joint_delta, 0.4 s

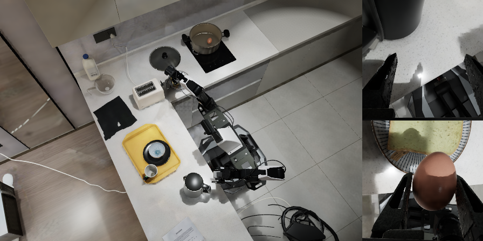R joints -70 82 -61 47 -2 19, 100 -558 128, -29 -36 -89, -95 -2 32, 44. L joints -30 53 -24 -8 1 -1, 245 218 117, 59 -46 -66, -44 -87 21, 73. Camera 661 593 1967, -20 -40 -89, -89 45 0

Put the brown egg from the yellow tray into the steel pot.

R241617430410578365456 L500500500500500500501
